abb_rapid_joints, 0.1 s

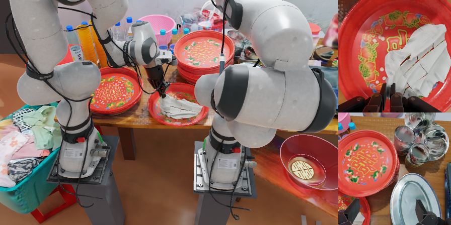R joints 0 -65 -8 -162 -6 127 -7, 352 -328 403, 51 0 -86, 4 -100 2, 89. L joints 29 -1 -77 -158 -43 161 33, 276 -17 79, -6 -24 -97, -65 -73 22, 10. Camera -641 -126 914, 69 6 -72, 8 -100 0
T_ROB_R: MoveAbsJ [-0.5,-65.2,-8.3,-162.4,-5.8,127.4,-7.0], vmax, fine, tool0;
T_ROB_R: g_MoveTo 89.2;
T_ROB_L: MoveAbsJ [29.4,-1.2,-76.7,-158.2,-42.6,160.7,33.2], vmax, fine, tool0;
T_ROB_L: g_MoveTo 10.5;

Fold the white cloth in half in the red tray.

T_ROB_L: MoveAbsJ [29.6,-3.8,-76.9,-158.7,-45.2,158.9,36.0], vmax, fine, tool0;
T_ROB_L: g_MoveTo 0.0;
